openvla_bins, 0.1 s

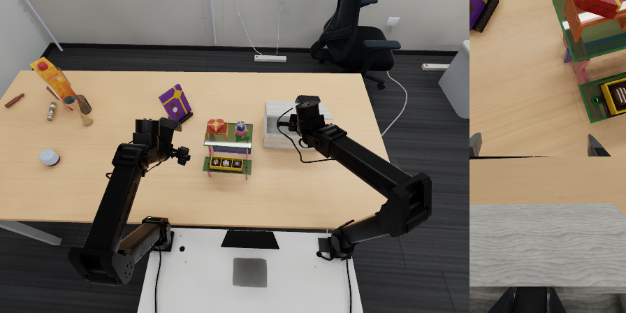R 237 -133 904, 8 -41 91, 100 7 -5, 22. L -200 -26 852, 24 -13 96, 93 31 -19, 70. Camera 905, -2 -51 -86

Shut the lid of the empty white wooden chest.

128 135 134 124 127 127 48 128 128 128 128 128 128 207
